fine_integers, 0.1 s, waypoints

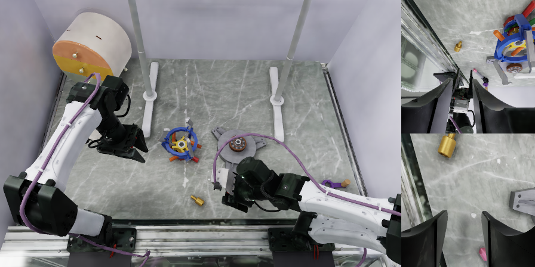R 122 -88 65, 20 60 -77, 98 -18 11, 47. L 194 182 209, -8 -21 -97, 97 -23 -2, 29. Camera -175 42 954, 51 -4 -86, -1 -100 4
12174,-8803,6508,-20207,-17449,-8301,4705,19358,18229,20856,23558,18672,-2915,2874

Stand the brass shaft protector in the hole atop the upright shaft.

12227,-2913,8117,-20969,-12962,-11103,4828,19453,18234,20853,23593,18555,-3098,2970
